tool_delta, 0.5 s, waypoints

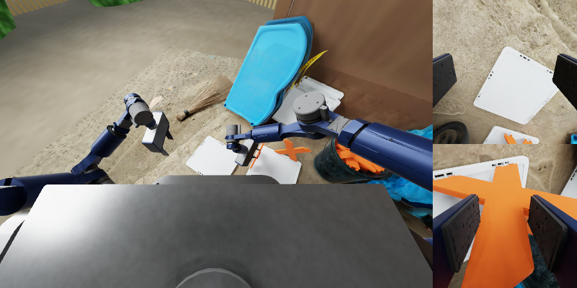R 229 746 343, 54 80 28, 42 -54 73, 41. L -246 630 330, 5 100 0, 8 -1 100, 86. Base. Camera 906, 0 88 47, 100 0 0

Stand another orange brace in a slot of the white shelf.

R501497502500500500459 B500500500
